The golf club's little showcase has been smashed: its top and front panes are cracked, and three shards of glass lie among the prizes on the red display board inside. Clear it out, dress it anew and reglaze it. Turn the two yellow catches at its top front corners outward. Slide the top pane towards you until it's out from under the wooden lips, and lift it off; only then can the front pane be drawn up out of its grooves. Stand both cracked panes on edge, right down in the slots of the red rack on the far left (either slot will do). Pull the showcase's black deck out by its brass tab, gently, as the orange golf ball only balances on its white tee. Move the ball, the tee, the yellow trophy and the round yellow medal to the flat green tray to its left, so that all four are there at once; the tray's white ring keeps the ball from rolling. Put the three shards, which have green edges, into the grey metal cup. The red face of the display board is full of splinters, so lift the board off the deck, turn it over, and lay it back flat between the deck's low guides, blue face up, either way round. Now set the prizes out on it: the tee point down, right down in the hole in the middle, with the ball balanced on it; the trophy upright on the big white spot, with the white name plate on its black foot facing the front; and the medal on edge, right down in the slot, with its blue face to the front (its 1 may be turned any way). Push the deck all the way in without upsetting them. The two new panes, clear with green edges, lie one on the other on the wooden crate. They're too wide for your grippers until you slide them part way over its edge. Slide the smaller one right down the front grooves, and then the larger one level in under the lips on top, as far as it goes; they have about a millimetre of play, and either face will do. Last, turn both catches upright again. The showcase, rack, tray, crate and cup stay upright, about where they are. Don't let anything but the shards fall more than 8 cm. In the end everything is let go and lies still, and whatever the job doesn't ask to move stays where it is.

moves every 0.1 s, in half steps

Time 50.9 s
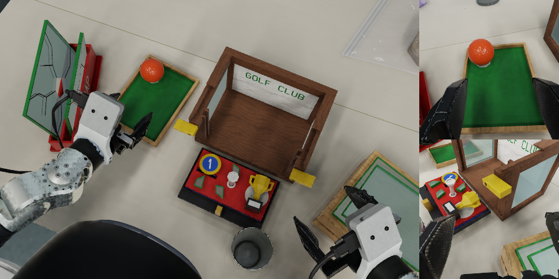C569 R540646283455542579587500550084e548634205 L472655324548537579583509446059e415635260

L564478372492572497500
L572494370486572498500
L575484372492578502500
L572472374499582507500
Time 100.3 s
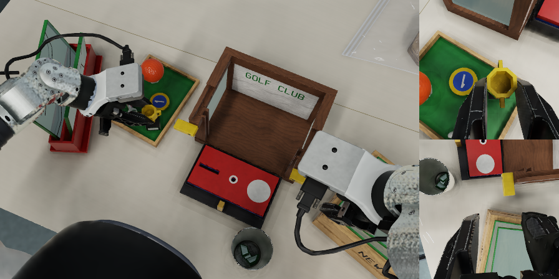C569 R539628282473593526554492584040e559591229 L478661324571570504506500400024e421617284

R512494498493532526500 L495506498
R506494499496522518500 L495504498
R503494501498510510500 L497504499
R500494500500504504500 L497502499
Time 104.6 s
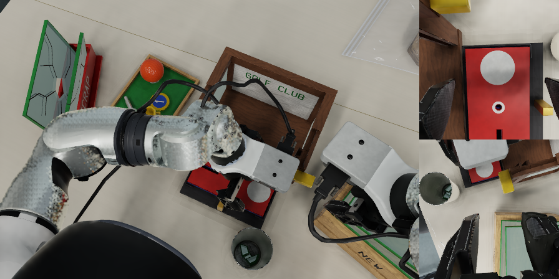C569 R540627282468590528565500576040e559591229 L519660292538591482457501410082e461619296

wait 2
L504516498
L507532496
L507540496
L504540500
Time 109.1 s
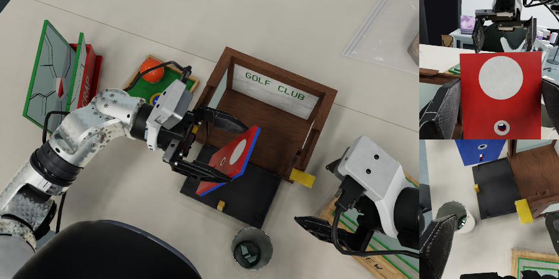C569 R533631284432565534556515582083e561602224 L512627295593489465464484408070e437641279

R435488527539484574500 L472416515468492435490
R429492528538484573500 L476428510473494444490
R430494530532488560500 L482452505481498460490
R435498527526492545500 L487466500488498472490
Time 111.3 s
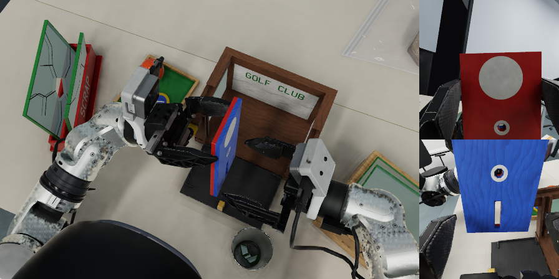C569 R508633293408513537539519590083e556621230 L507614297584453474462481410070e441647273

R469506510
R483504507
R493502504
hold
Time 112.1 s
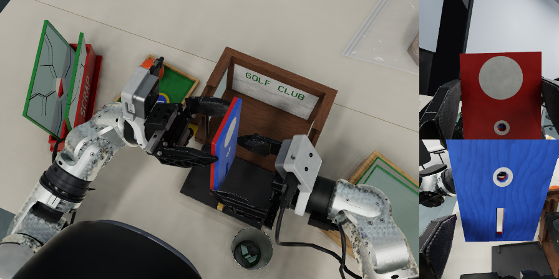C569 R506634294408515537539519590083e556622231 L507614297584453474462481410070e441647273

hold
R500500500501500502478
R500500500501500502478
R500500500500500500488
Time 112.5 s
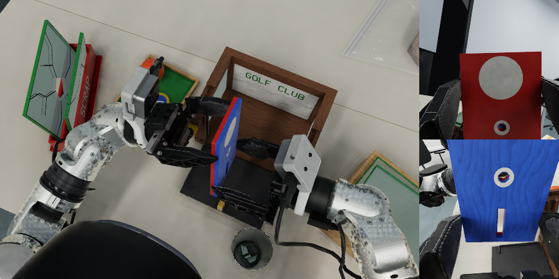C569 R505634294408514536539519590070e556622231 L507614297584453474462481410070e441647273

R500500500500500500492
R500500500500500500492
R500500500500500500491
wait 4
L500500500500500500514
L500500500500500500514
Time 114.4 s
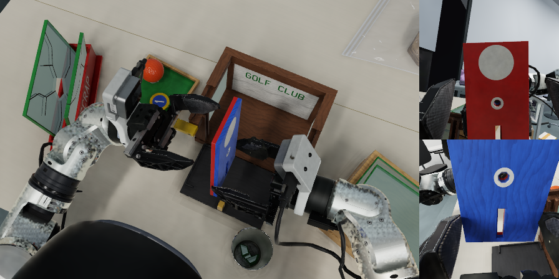C569 R506634293408515537539519590070e556621231 L500618298584454473461482410082e437645273

R539498484494504485490 L466506527529504525500
R524518485496504457490 L468500535546508541500
R497534490497504434490 L467504540555512550500
R490550494494500420490 L462510545560512554500
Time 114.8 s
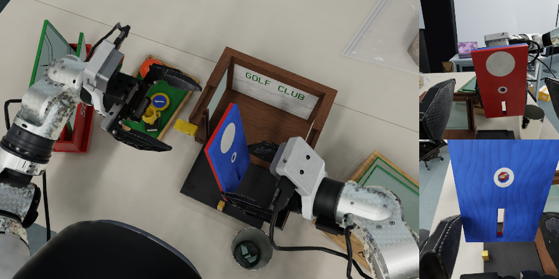C569 R509637292417540538545508589070e558614230 L494617303589485457456501410082e432633283

R506556495489500418490 L459516546560510554500
R523552497485500424490 L457528547560510554500e470364543
R535550498485500429490 L455534548563510555500
R542544498485500436490 L456548546558512551500
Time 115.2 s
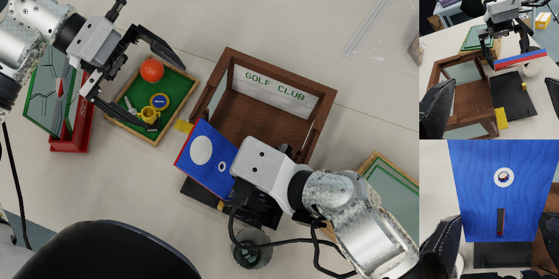C569 R511644291442574532543494590070e557606237 L488618310581534452444523420082e430611292

R545538499482500440490 L453566547555510553500
R543532500483502446490 L449582549555508557500
R541532501483504450490 L444586552557508561500
R540532504484506452490 L444592552560510563500
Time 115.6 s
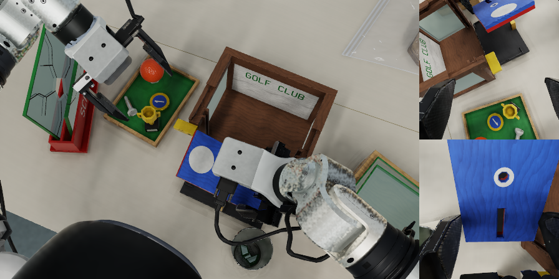C569 R516649291467592523537490592070e553601246 L480631317559573464428525435082e433599293

R539530505482506453490 L451586553564512561500
R532528506480506457490 L453592552562512562500
R531530507478510457490 L453598552560514563500
R521532509476512463490 L454594554557510561500
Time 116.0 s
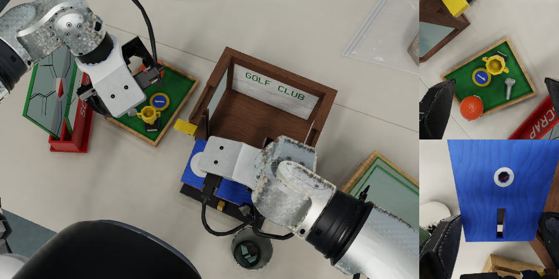C569 R518654291491599511535493593070e545598255 L472648323524596489415516450082e434598293

R519530510475518466490 L457586552554510555500
R519524510479518473490 L466570547547508547500
R515518510482516478490 L471560544544506540500
R519506510493512486490 L479538538533502528500
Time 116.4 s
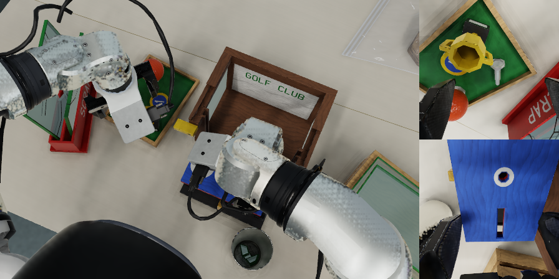C569 R518659292504600497541501591070e536598261 L467662328497599512409502459082e435600294

R515500508498506492490 L485522532525502518500
R515496508502504495490 L492506524515500508500
R514496509503504496490 L497498520511498503500
R512496510504502495490 L499494516507498501500
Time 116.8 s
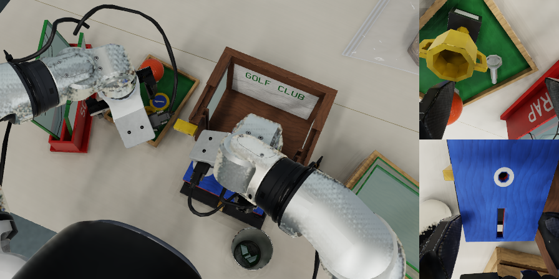C569 R519659292506600495542502591070e534598262 L465664330491598518408499460082e436601295

R510496506 L499492516506498499500
R510496506 L501492515506498499500
R506498503 L501492515506498499500
L500492513506498499500
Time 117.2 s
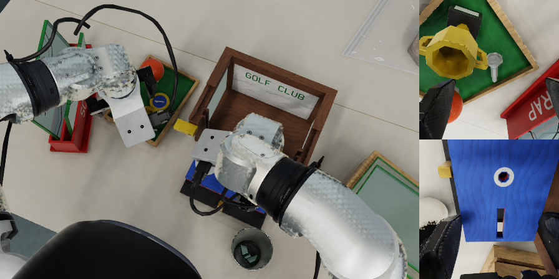C569 R520659292507600496542500591070e535598262 L465664331491598519408499460082e436601295

L501494511
L501496506
L500498504
hold
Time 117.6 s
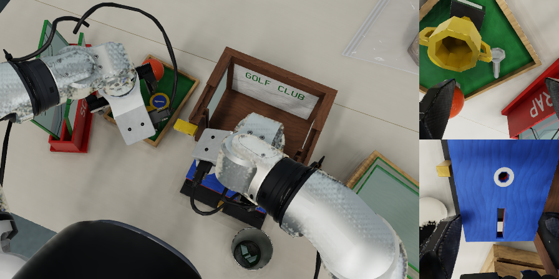C569 R520659292507600497542500591070e535598262 L465664332491598520409500459082e436600295

Le504490500
Le504490500
L498502496
L499506494
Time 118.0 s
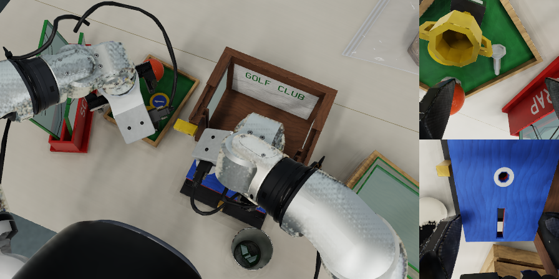C569 R520659292507600497542500591070e535598262 L465663332491597521409500460082e437599295

hold
hold
hold
hold
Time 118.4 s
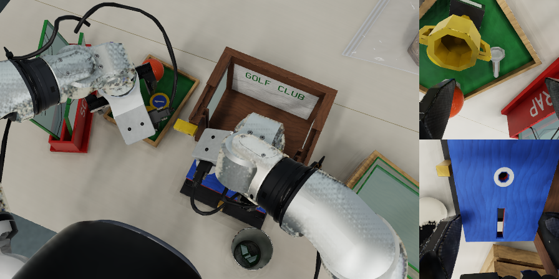C569 R520659292507600497542500591070e535598262 L465664332491597520409500459082e437599295

hold
hold
R500512500 L500500500500500500460
R500524500 L500500500500500500460
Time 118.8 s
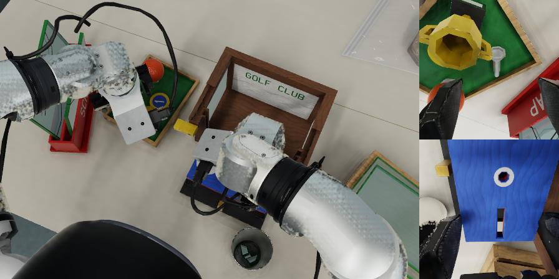C569 R520659293507600497543500590070e535599262 L465664332491597521409500459059e437599295

R500534500 L500500500500500500460
R498536501 L500500500500500500471
R498526501 L500516504501498511484
R498516501 L500534509503498523495
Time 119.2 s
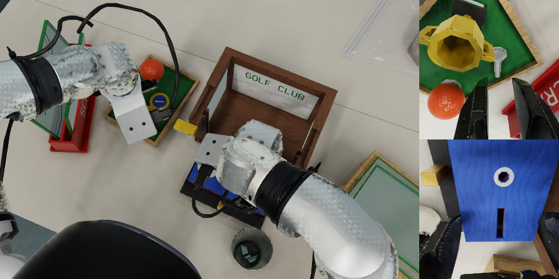C569 R520664293507600497543500590070e534602262 L466665332489597521409498460022e438600296

R497510499 L492542511504496521500
R496510497 L480538513506496515500
R496510497 L483522511504496507500
R496510497 L490510507
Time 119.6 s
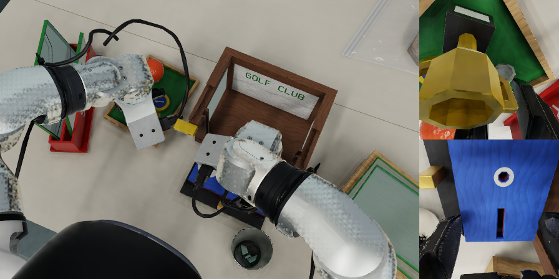C569 R520665293507600497543500590070e534603262 L466671333481596521409492458022e443603297

R496508497 L491502505
R498506496 L492502502
R498506496 L492502502
R498506496 L492502502
R498504496 L494502501
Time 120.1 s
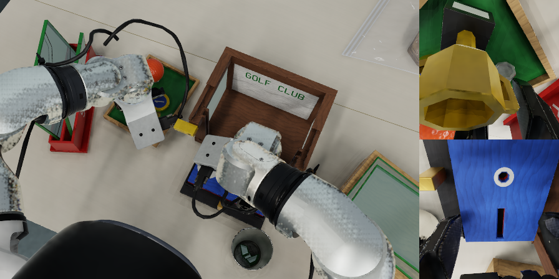C569 R520666293507600497543500590070e534603262 L465671333481596522410491458022e443604297

L496502502
hold
hold
hold
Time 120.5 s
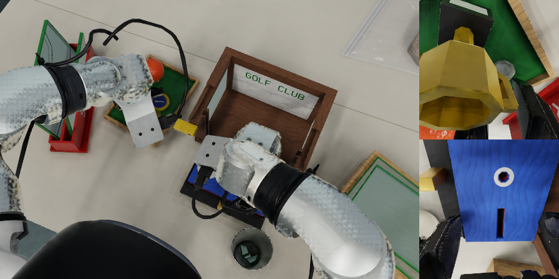C569 R520666293507600496543500590070e534603262 L465671334480596522410491458022e443604297

hold
R500500500500502500514 L499500498500500500478
R500500500500502500514 L499500498500500500478
R498500501500502500510 L499500498498500501491
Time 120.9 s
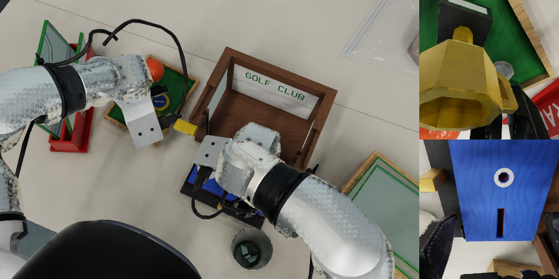C569 R520666293507600497543500590082e534603262 L465671334481596522410492458006e443604297

R498500501 L502500499500502500494
L502500499499502498494
L502500499499500498494
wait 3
R499482498 L504480498
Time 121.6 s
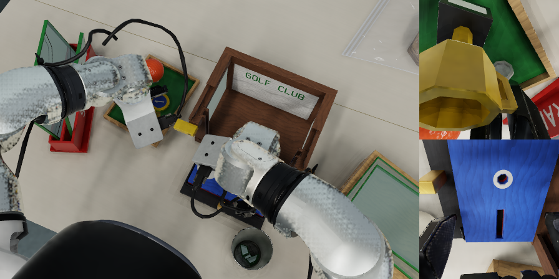C569 R520666293507600497543500590083e534602262 L465671334481596522410491458006e443603297

R499466498 L504460498
R492432502503494505500 L511440492495492491494
R483412507507490510500 L518432486493484483494
R487394496508492516500 L522426477490474472494
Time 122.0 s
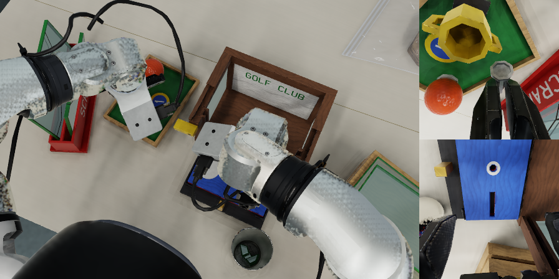C569 R519653294505600501541497591083e536595260 L465661333484597519412495453006e439599296

R494386485506498520500 L525422471486468464494
R522400459504512525500 L527432461485462454494
R543418439501524529500 L529442456485460449494
R562436442515528537500 L528456445484454439494
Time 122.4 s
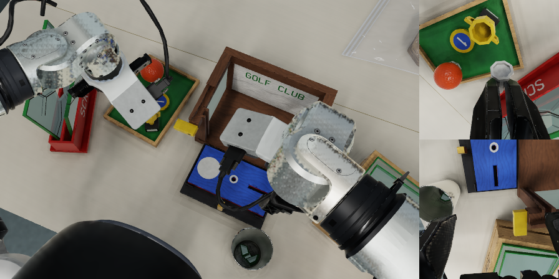C569 R527636288490599506553500585083e546586249 L467650326506599510427511432006e430595291

R560442460532520544500 L532464440483450430494
R551456476535514541500 L536472436484450422494
R550458487531512533500 L537476433482448423494
R529470496518506522500 L549476429480452427494
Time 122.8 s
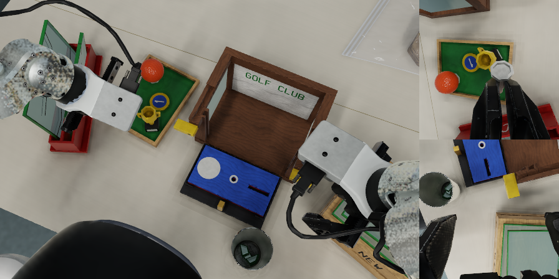C569 R538629283471592525564499577083e557588231 L471646317546588511464530412006e418594280

R522480495509506513500 L556476426476452429494
R508488498503502505500 L583484421470454430494
R504494500 L601492418463452434494
L624520431467456441494
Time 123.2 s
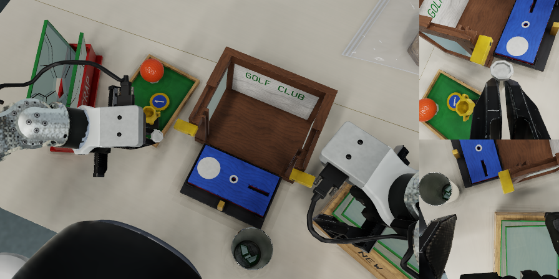C569 R540627282468591528565500576083e558588228 L485643305574564518503523403006e416595276

L633546444471458450494
L622558461480462461494
L606552478486462469494e584602578
L575538497492468477494e563594544
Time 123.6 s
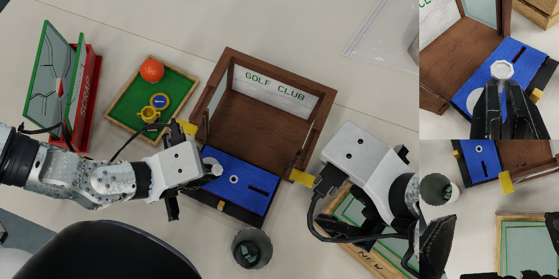C569 R540627282468590528565500576083e558588228 L506655295583551525526505403006e428606291

L560522507497476481494
L535506515507486487494
L518516504503496494494
L504510503
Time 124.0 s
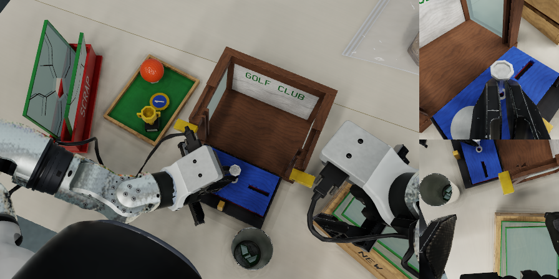C569 R540627282468590528565500576083e558588228 L512658297583545532535503406006e434615293

L504504495
L505498493
L504498491
L504498491
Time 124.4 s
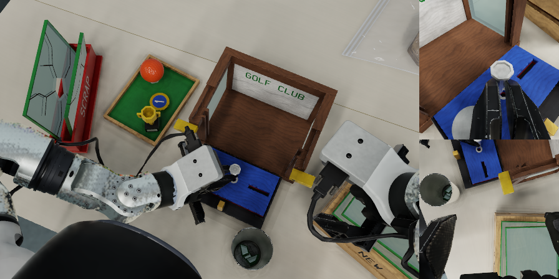C569 R540627282468590528565500576083e558588228 L512659298583545533535504406006e434616293

L504496491
L503496494
L502498495
L503498496
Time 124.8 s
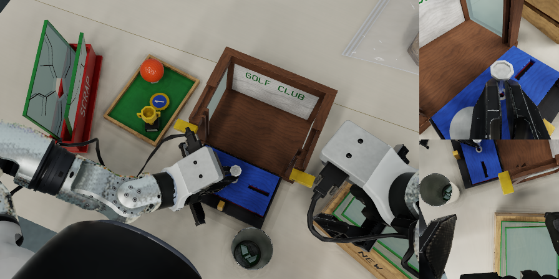C569 R540627282468590528565500576083e558588228 L512659297583545532534504406006e434616293

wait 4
L500504500
L499508498498500501494
L499512498497498504494
L498514501
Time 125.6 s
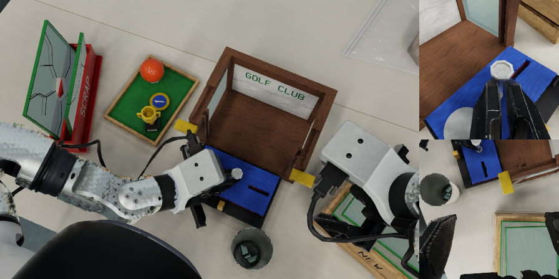C569 R540627282468590528565500576083e558588228 L513659296584545531533503406006e435617293

L498516501
L497520506
L497518506
L497520506
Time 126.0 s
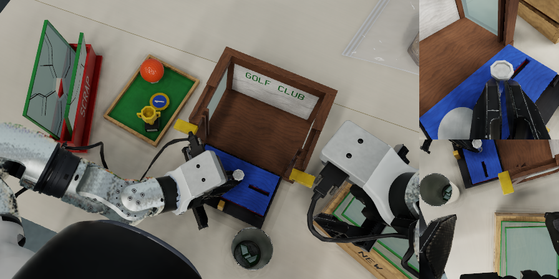C569 R540627282468590528565500576083e558588228 L514660296584544531534502406006e435618293

L493518504
L492518502501500506494
L489518501499500507494
L490518503499500507494
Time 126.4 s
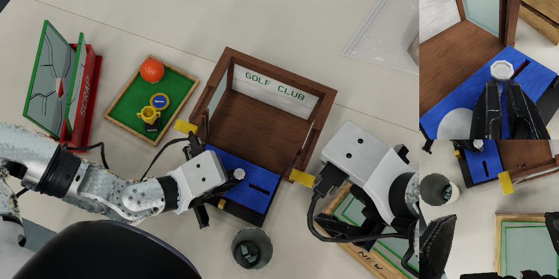C569 R540627282468590528565500576083e558588228 L514660296584543532534502406006e436618293

L490518503499498507494
L490518503499498507494
L490518503499498507494
L491516500499500507494
L493514499499500507494
L493512499
L494510501
L493510499
L493510499
L493510499
L494510501
L494510501
L494510501
L494510501
L494512501
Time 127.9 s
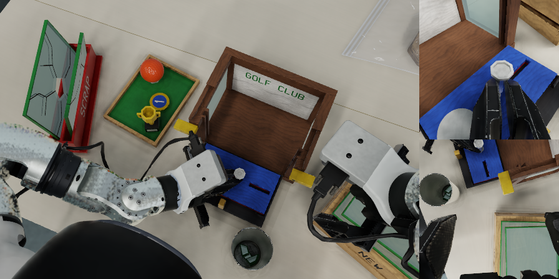C569 R540627282468590528565500576083e558588228 L514660297585543532534502406006e436618293

L493510499
L493508499
L493506499
L494506501
L494502501
L493500499
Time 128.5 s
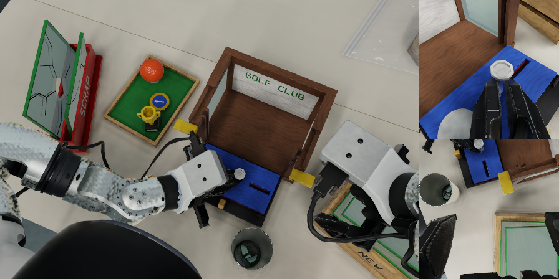C569 R540627282468590528565500576083e558588228 L514660296584544531533503406006e436618293

L493496499
L494490501
L495486503
L499480503
